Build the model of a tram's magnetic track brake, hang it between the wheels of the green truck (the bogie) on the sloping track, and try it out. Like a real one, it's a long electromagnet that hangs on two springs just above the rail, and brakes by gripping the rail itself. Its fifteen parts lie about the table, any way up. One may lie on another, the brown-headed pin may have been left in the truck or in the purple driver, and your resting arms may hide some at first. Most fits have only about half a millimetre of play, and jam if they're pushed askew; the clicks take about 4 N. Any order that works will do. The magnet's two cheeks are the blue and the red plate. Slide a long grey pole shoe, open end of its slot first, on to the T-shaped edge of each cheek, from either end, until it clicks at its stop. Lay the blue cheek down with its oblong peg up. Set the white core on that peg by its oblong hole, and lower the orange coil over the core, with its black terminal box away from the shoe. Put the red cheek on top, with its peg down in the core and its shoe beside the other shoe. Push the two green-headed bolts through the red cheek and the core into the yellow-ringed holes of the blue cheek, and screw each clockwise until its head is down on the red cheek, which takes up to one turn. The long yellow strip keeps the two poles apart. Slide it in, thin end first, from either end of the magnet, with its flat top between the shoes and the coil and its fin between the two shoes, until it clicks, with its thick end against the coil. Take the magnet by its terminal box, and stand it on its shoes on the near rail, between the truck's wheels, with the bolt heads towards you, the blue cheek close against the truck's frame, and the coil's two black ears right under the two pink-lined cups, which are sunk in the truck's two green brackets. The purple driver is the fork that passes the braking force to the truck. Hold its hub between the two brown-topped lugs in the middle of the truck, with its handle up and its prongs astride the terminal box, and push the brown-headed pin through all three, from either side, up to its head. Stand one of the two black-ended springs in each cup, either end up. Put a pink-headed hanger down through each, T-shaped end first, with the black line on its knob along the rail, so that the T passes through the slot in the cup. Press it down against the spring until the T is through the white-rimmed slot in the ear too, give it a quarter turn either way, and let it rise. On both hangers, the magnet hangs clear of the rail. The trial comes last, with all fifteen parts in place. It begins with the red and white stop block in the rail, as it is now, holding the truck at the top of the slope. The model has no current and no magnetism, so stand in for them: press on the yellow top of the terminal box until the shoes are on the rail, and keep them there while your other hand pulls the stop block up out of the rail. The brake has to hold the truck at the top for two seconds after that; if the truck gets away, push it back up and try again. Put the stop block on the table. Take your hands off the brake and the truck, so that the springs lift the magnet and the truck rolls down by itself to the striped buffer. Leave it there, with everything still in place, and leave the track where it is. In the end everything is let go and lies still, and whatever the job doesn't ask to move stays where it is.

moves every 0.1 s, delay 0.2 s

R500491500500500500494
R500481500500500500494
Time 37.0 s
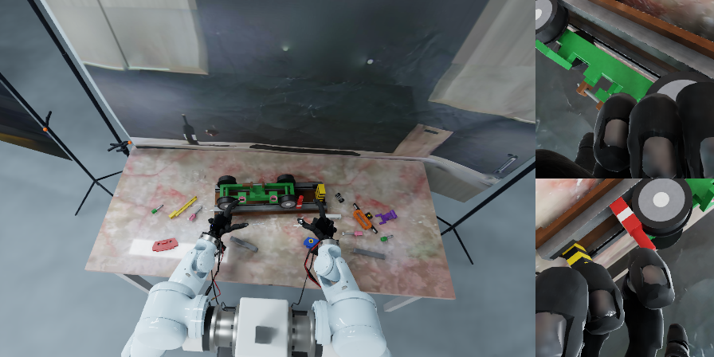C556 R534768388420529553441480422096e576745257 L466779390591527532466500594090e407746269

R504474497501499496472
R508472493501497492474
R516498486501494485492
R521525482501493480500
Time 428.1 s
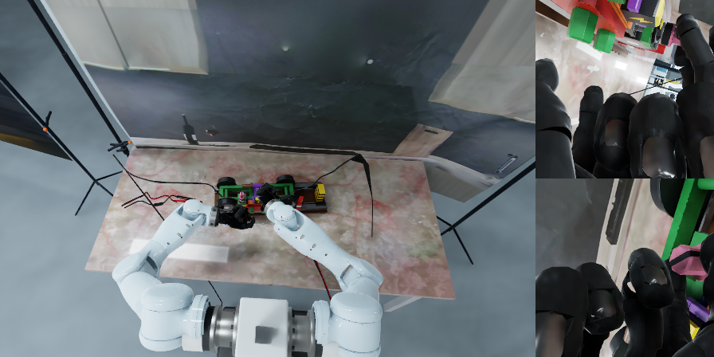C556 R502771416545574550570505429014e569739318 L475784394544581538589463474030e394728317

R500503499497533501490
R500503500497527501490
R501503500498523500490
R502503500498516500490
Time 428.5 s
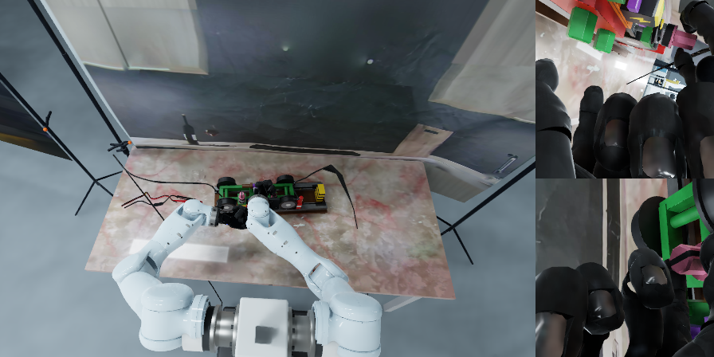C556 R502771415562575523532504405014e546742319 L475784394544581538589463474030e394728317

R501503500498509501490
R502501500499504501490
R502498500
R502496500
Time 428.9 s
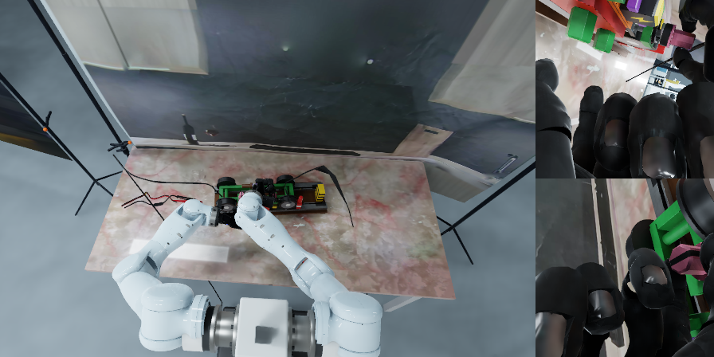C556 R501771415565576507509502400014e534739322 L475784394544581538589463474030e394728317

R502495500
R501495500
R501495500
R501496500e503497505
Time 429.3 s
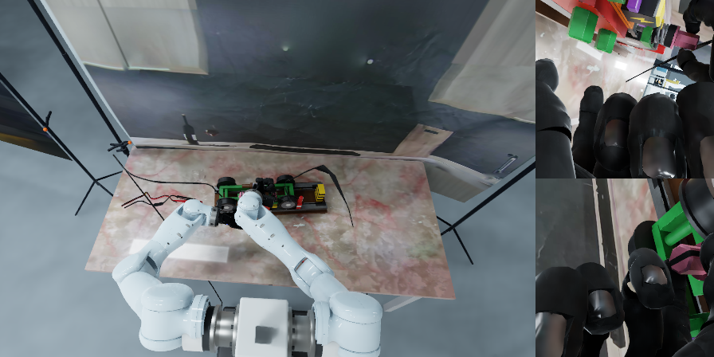C556 R502770415565576507508501400014e534739322 L475784394544581538589463474030e394728317

R501497500e503497505
R501497501501501500520
R501499501500501500520
R501499501500501500513
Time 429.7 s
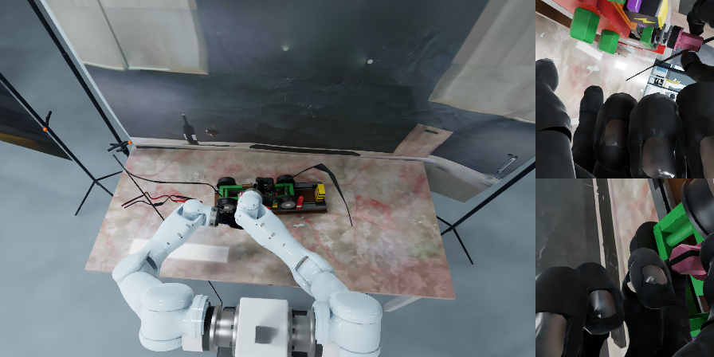C556 R502769415565576506508501400014e535738323 L475784394544581538589463474030e394728317

hold
hold
hold
hold
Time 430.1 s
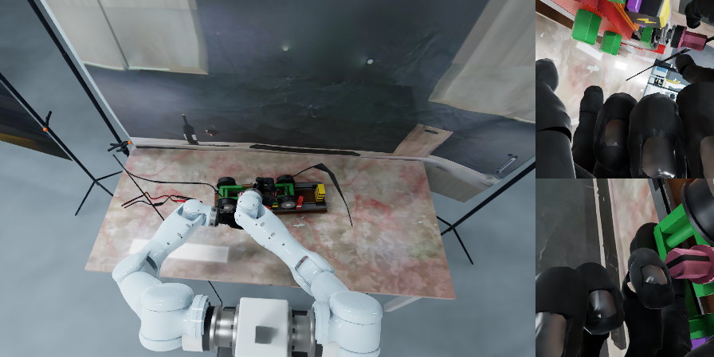C556 R502769415566575506508501400028e535738323 L475784394544581538589463474030e394728317

hold
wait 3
R496490499 L501497501499496501469
R493481499 L502494502499491503469
R494470496501498506500 L503489501499485506500
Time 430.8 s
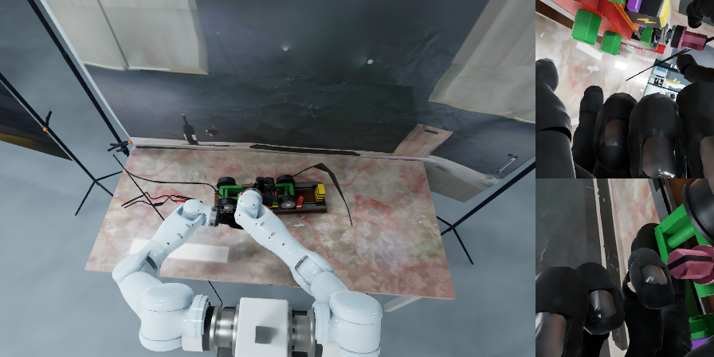C556 R502768415565576505507501400028e535738323 L475784395543581539590464476017e393728316

R498465491501496511500 L505486501498480508500
R512474485501494519500 L508482500498478508500
R522486480502492526500 L509480500498477508500
R531493479502493527500 L509480500498477508500
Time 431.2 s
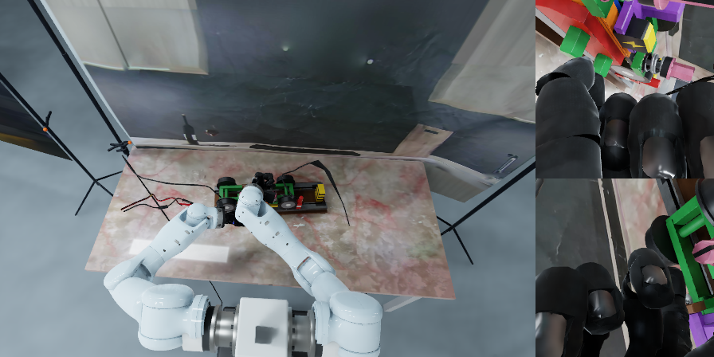C556 R500757412555583509511503401028e538739321 L476780397523586546596473501000e389728310

R530494478502492527500 L511479501499477508500
R531495478502492527500 L512479501499477508500
R532495478502493527500 L513479501498477508500
R534496479501494526500 L512480507498477508500
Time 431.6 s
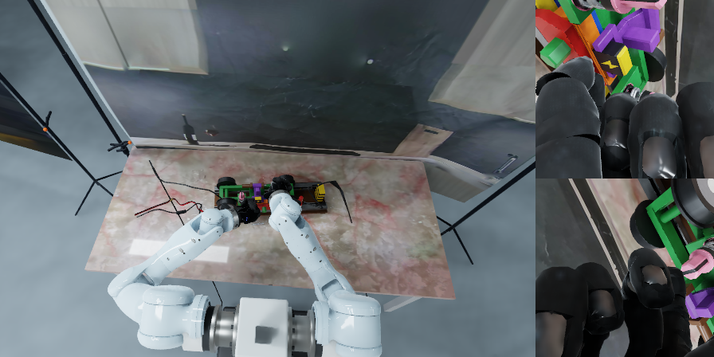C556 R510754403516597516521512403028e555748306 L477773399493588547592488538000e394733307

R535497480501493526500 L512481513498477507500
R532502486500496526500 L508490523499486503500
R531507492498499526500 L504500530500495500500e511493525
R525513502495501526500 L495505527e498488522
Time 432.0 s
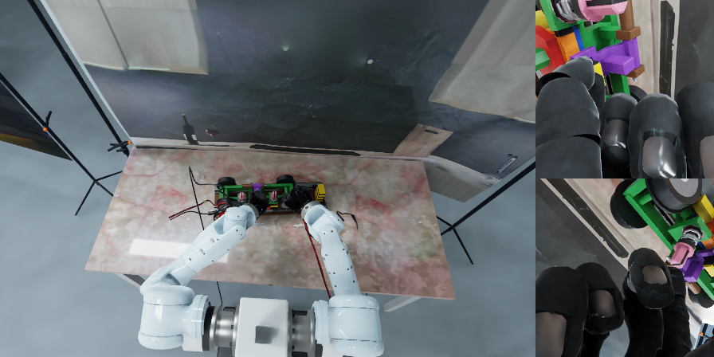C556 R520751395474595518525525407028e568751287 L481767403468587538576499565000e412743311

R522517510493504526500 L494503519
R517519514492504526500e497501500 L497503509
R516521515491504526500e497501505 L498501503
R515521516492505526500
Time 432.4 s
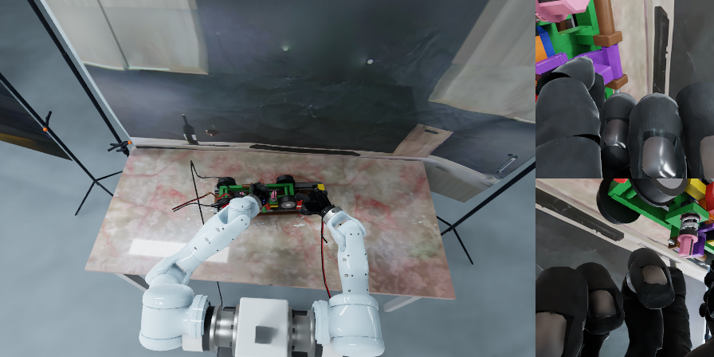C556 R528755396438577514513528405028e569751280 L481767412467587537573499568000e414741318

R514520517492505526500
R513520516491504526500 Le495495505
R513518517491505527500 Le494494505
R513519517492505527500 L498500501
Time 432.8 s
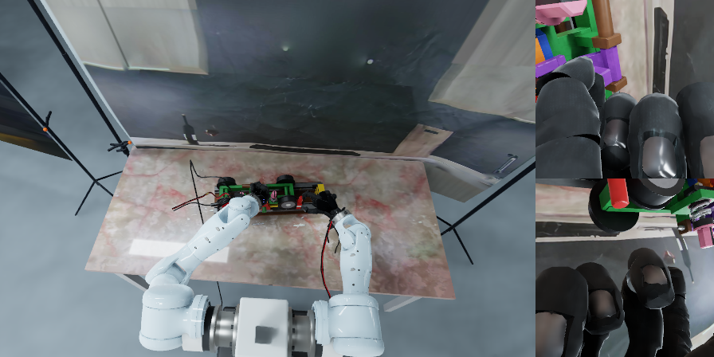C556 R533762402413548512498520402028e566752284 L481768412467587537573499568000e414740318

R513520516492504526500
R511517514492504522500e500497519
R509515512494503519500e502496517
R505512508496501513500
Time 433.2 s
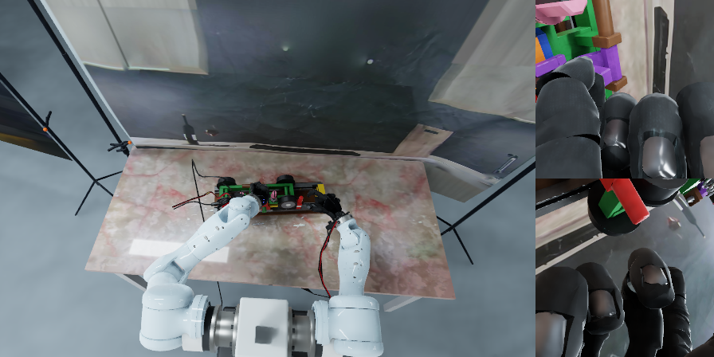C556 R539768409402512514486507401028e563752291 L481768412467587537573499568000e413739320

R503510505496501509500
R501504502498501504500
R500502500 Le497497503
Le497497503
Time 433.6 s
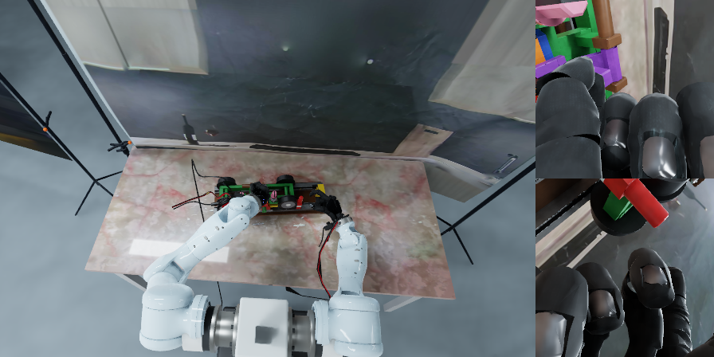C556 R541772412402495517483499401028e563751296 L480768412466587537573500568000e413739320

hold
hold
hold
hold
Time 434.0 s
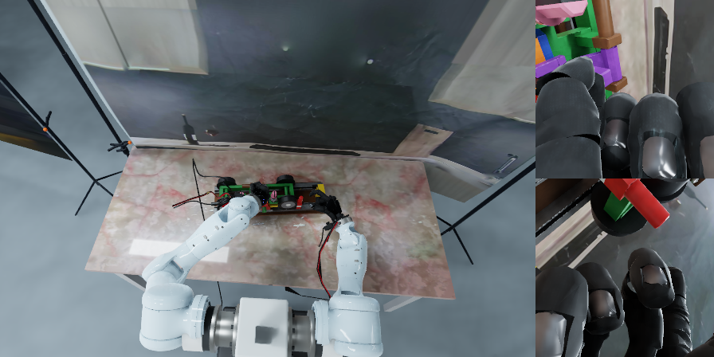C556 R541772412402495517483499401028e563751296 L480768412467587537573500568000e412738320

hold
L501504500
L503509500
L503513500
L502515499
L501513498
L500512498
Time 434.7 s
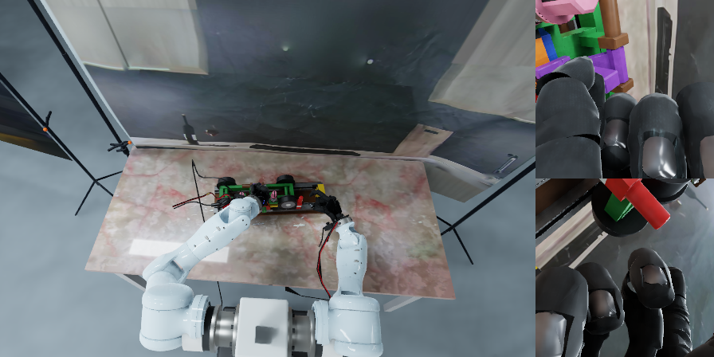C556 R541772412402495517483499401028e563751296 L481771413466587537573499568000e412739320

L500511499
L500511499
L500510499
L500510499
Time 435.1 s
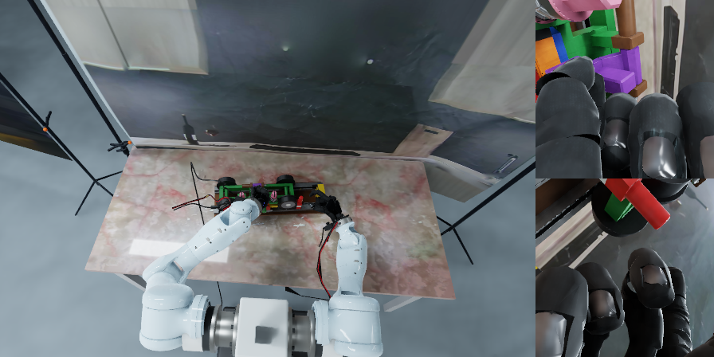C556 R541772412402495517483499401028e563751296 L481775413466587537573499568000e412739319

L499511499
L499512497
L498512496
L497512496
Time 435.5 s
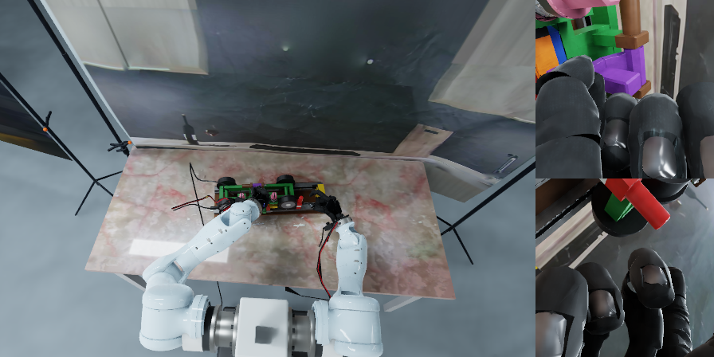C556 R541772412402495517483499401028e563751296 L481777413467586538573498568000e412739319

L497511496497501502500
L497510495497501502500
L497510495
L497509495
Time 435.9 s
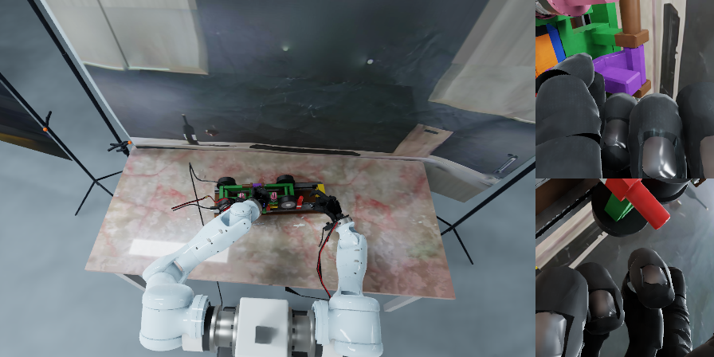C556 R541772412402495517483499401028e563751296 L481777414468586539574497568000e412739319

L497509495
L497509495
L497509495
L497508495
L497508495
L497508496
L497508496
L497508496
L497508496
L497508496
L497508496
L497508496
R498503504 L497508496
R495506508499499501500 L498508496
R491509512 L498508496
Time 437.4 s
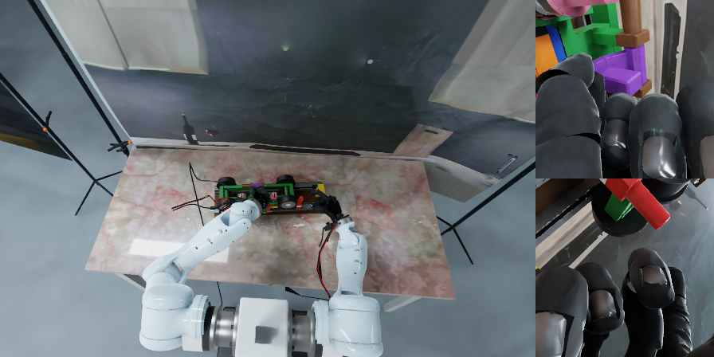C556 R541772412402495517483499402028e562750297 L481777414468586538574498567000e412739319

R489510514498499501500 L498508496
R492507509 L498508496
R492507505 L498509496
R491508504 L498509496
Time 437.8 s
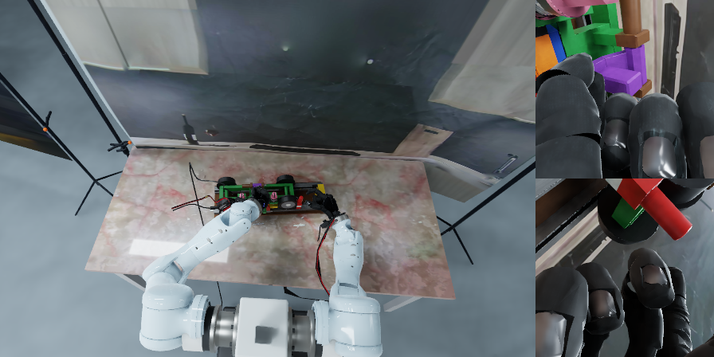C556 R538776416402494517484496401028e562749303 L481777414468586538574498567000e412739319

R490508504e503496508 L498509496
R493506503e504497506 L498509496
R494507501 L498509496
R494505501 L498509496
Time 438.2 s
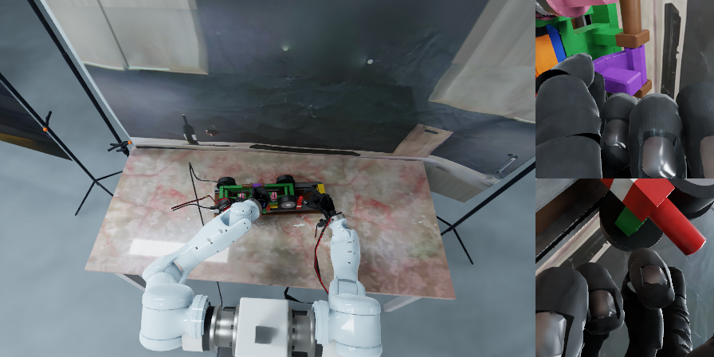C556 R535778418402494517483496401028e561748306 L481777414468586538574498567000e412739319

R493504501 L498508496
R494504500 L498508496
R496503500 L498508496
R497502500 L498509496
